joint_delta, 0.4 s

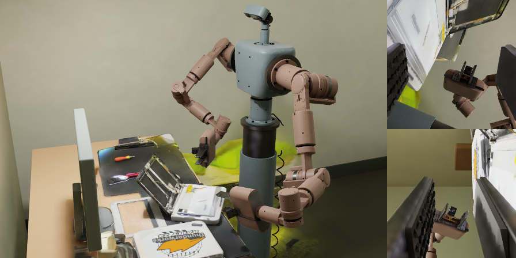R joints -41 101 -38 -86 -52 71 -154, 351 111 122, 61 79 1, 0 1 -100, 24. L joints -101 -59 62 -67 -97 108 -12, 390 469 115, 27 -93 -25, 31 -16 94, 56. Camera 938 1679 873, -32 -88 -34, -94 34 0

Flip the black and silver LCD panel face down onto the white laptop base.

R500500500500500500500501 L499498479492510515493499
